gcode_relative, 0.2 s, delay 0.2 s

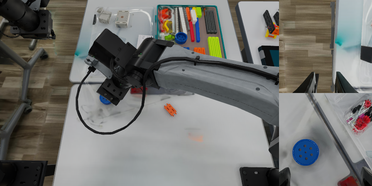R 272 87 84, 23 41 -88, 87 -49 0, 84. L 414 302 143, 31 1 -95, 2 -100 -1, 25. Camera 53 -5 553, 37 2 -93, 2 -100 -1

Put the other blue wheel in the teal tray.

T1 G91 G1 X-2.8 Y2.2 Z-14.6 A-0.2 B0.1 C0.4 S83.9
T2 G91 G1 X0.0 Y0.0 Z0.0 A0.0 B0.0 C0.0 S25.7
